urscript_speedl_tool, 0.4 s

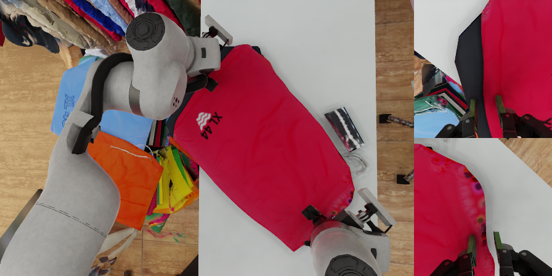R 79 788 -173, 1 100 0, 69 0 -72, 31. L -223 787 193, 0 100 0, 76 0 -65, 31. Camera 1055, -26 96 4, 97 26 0

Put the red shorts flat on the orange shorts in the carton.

speedl(in_tool([0.000, 0.000, 0.000, 0.01, 0.00, 0.00]), a=5) # right
rq_move(255) # right
speedl(in_tool([0.000, 0.001, 0.000, 0.00, 0.00, 0.00]), a=5) # left
rq_move(254) # left
